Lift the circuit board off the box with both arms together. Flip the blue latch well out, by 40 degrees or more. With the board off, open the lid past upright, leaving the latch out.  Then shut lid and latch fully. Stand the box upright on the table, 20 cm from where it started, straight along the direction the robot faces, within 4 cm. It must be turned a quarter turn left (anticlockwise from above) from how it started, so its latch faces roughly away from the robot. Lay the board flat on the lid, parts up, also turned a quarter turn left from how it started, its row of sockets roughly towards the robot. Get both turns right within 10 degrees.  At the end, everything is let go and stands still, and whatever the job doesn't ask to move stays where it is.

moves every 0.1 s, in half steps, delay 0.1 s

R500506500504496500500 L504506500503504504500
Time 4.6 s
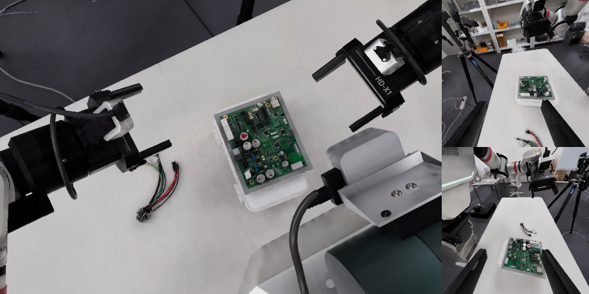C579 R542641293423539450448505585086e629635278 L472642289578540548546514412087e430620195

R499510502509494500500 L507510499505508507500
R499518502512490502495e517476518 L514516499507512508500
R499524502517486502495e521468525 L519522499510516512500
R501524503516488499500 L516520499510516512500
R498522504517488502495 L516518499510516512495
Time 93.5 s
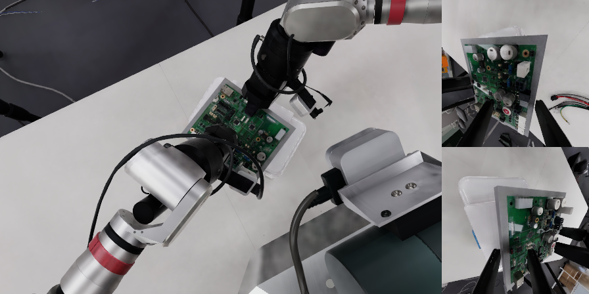C579 R516692309473587459447451431042e591613318 L500691287530588537451548427067e445637210

R489490494491488504500 L537478546510492494500
R489492494493490505500 L534480547512492495500
R490492493493488505500 L535480546512494495500
R487490486491490504500 L530478541510494494500
R485496485491492504500 L527482539510494494500
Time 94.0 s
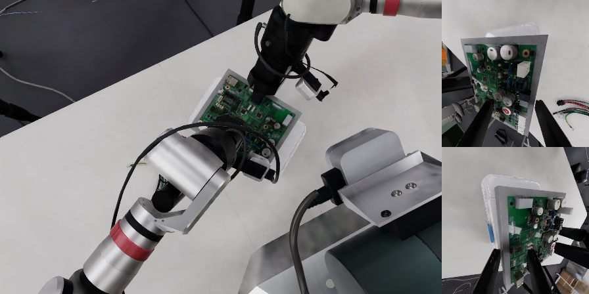C579 R519693315477587457452452427042e588613318 L504692292527588539457548423067e450641214

R486502488491490504500 L527488539512494495500
R486500484491492504500 L526486536512498495500
R486500479493494505500 L520486526510500494500e500498513
R484504478493496505500 L514490521510500494500e496496507
R486506479491498504500 L509492516511500497500
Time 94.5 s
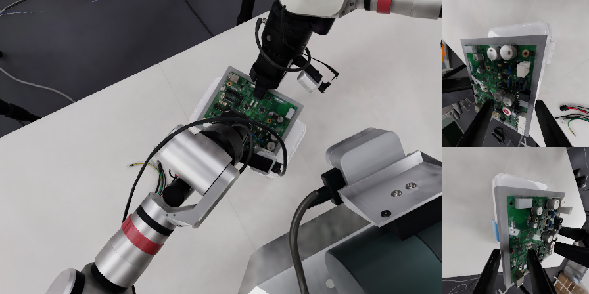C579 R520695318478587456455451425042e586614318 L506695294526587541460549422067e452642215

R489506483492498502500 L506494510509500496500
R493504487492498502500 L502496501506500497500
R495504493494498503500 L498500495505502498500
R496502495 L501496498506502497500
R500496500 L497494494
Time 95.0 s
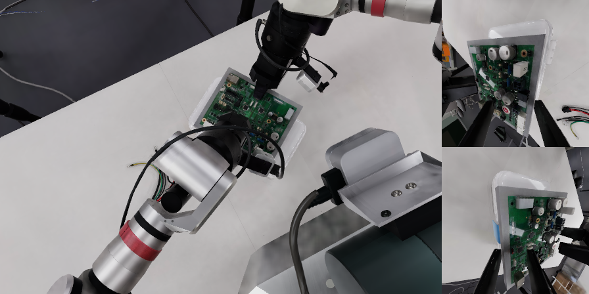C579 R520698318477586454456448426039e584616317 L506695294528585544460552424063e451642213

R503494506 L494492490
R505496512 L493494487
R508478515 L491480486
R508460515 L490462485
R505462516 L492464489
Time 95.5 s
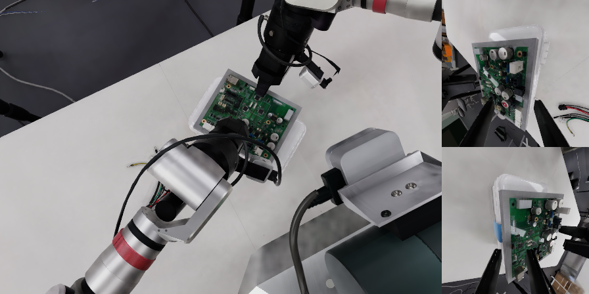C579 R521693320477585452457447427038e585615317 L504691290528585544460552425063e449641210

R503472511 L495474493
R502484505 L497486496
R500492504 L497494501
R501496503
R501496503
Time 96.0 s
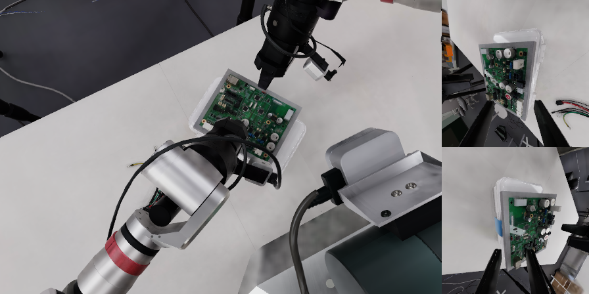C579 R522690321477585452457447427038e587613318 L504688289528585544460553425063e447640210

R501496503
hold
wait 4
R503494495501504498514 L496498503501504503514
R506490489502508496500 L492494507503508504500
R510488485505512496496 L488492510503512506494
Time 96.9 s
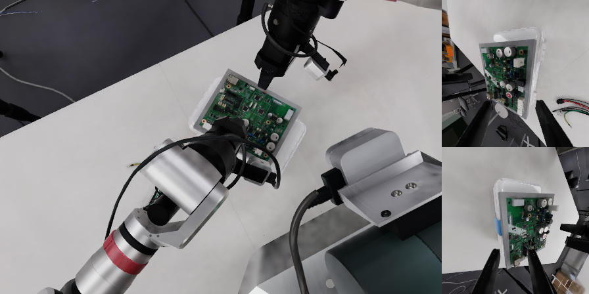C579 R522688321476585454454448428050e589611319 L503687290528585544457553427075e446639211

R513488480503514495490 L485490510505512507488
R513486480503514495495 L487488511505512507493
R512488481503514495500 L488490510503512506500
R514490482505512496500 L487490511503512506500
R515488481505514496500 L485490510502512508500e479476518
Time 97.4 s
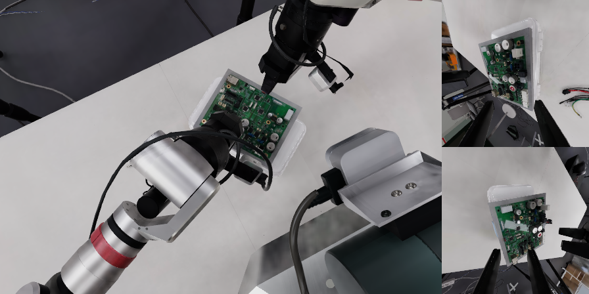C579 R524683316474588460442453433041e597606320 L500684292528585544446552434064e442635214

R513486480503514495500 L486490513502514508500e479476518
R513486480504514493500 L487490511505514507500
R509492487502508496500 L492494507503508504500
R507490488504508497506 L492494507502510505500
R508486484505514496506 L488492510503512506500
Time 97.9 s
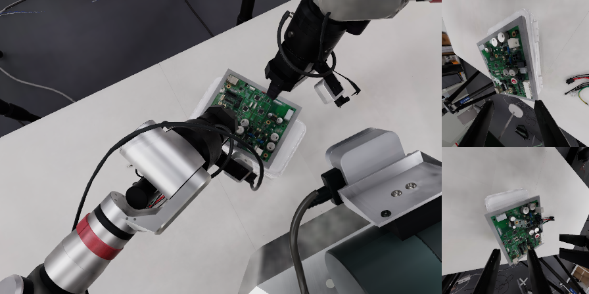C579 R527680312474590466432458440043e603602320 L497681295528585544436551442064e439630217

R510484481503514495500 L485492510503512506500
R512484481503514495500 L485490510502514508500
R507490488504508497500 L489494508503508506500
R507494488504510497500 L489498508503510506500
R512494481506516494500 L485500510503516506500
